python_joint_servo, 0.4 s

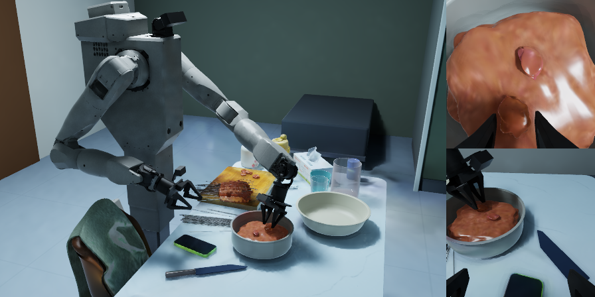R joints 41 -5 -18 129 -10 -20 11, 381 -349 189, 94 -1 -34, -1 -100 2, 89. L joints 56 -7 -70 -34 -9 8 69, 633 -230 88, -18 -40 -90, -92 40 1, 36. Camera 976 -1648 915, -33 88 -34, 94 35 0
right.servo_j([0.709, -0.082, -0.317, 2.250, -0.181, -0.347, 0.186])
right.gripper.move(0.089)
left.servo_j([0.985, -0.130, -1.218, -0.590, -0.162, 0.135, 1.210])
left.gripper.move(0.036)

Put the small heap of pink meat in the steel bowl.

right.servo_j([0.710, -0.081, -0.314, 2.245, -0.180, -0.341, 0.188])
left.servo_j([0.988, -0.124, -1.214, -0.590, -0.161, 0.135, 1.204])
left.gripper.move(0.037)
